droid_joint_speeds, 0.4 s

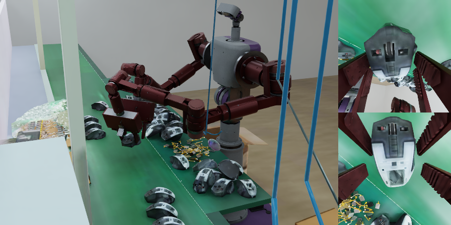R joints 156 -106 -116 -65 24 113 -5, 524 43 116, 18 19 -96, 71 -71 0, 88. L joints 9 91 -20 -48 -94 98 -94, 554 71 109, -29 -28 -91, 70 -71 0, 69. Camera 947 1676 836, -32 -88 -34, -94 34 0

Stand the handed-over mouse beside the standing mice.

[-0.03, 0.01, -0.01, 0.02, 0.01, -0.05, -0.04, 0.10, 0.00, 0.00, 0.00, 0.00, 0.00, 0.00, 0.00, 0.29]
